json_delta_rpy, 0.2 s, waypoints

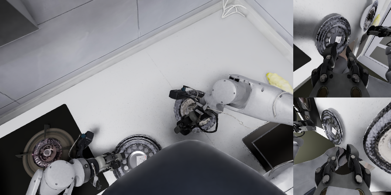R 288 -207 103, 3 67 -74, -2 -74 -67, 21. L 315 28 101, -5 -72 -69, -4 -69 72, 24. Camera 172 3 938, 32 -20 -93, -52 -85 0

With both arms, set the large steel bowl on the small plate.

{"right": {"position": {"x": 3.7, "y": -65.6, "z": -4.6}, "rotation": {"roll": 0.1, "pitch": 0.5, "yaw": -2.1}, "grip": 0.18}, "left": {"position": {"x": 9.1, "y": -62.6, "z": -2.9}, "rotation": {"roll": -0.6, "pitch": 0.0, "yaw": -1.7}}}
